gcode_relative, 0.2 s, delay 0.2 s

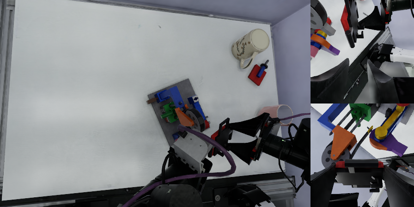R 260 -143 218, 39 58 -72, -79 -20 -59, 72. L 201 -18 284, 39 -84 -37, -50 -53 68, 29. Camera 297 199 700, 12 -23 -97, -2 -97 23

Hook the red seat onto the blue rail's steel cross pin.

T1 G91 G1 X-0.3 Y0.2 Z-0.8 A-0.4 B0.1 C-0.1 S31.8
